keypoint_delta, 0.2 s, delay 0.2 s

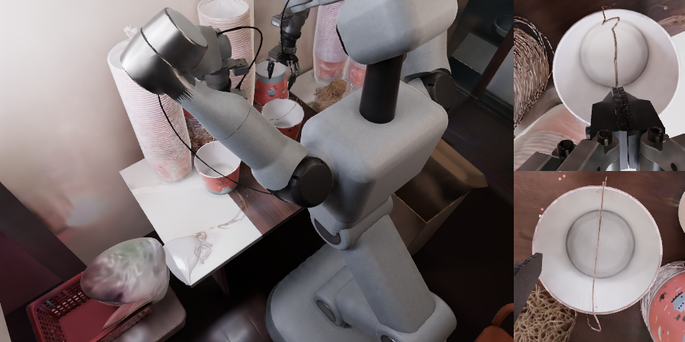R 73 815 1007, -17 97 -19, -73 1 68, 91. L -115 814 785, -3 100 3, 29 4 -96, 0. Camera 1088, -1 80 60, 100 1 0

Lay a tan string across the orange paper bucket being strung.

R500500500504500497497501503 L466518467476498536479493527
